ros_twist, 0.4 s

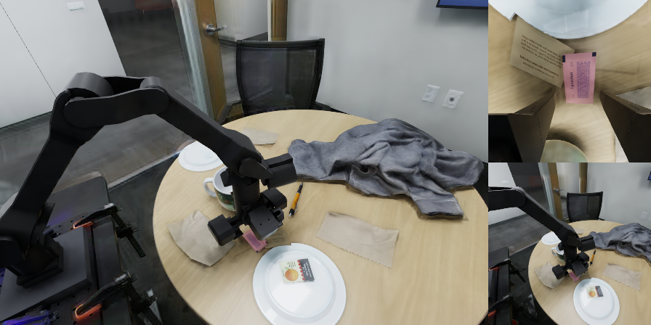R 403 -96 12, 0 0 -100, -100 -4 0, 55. Camera 239 -421 531, 35 69 -63, 86 -51 -8

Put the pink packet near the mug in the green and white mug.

twist: {linear: {x: 0.003, y: -0.001, z: 0.004}, angular: {x: 0.01, y: 0.01, z: 0.01}}
gripper: {position: 0.027}
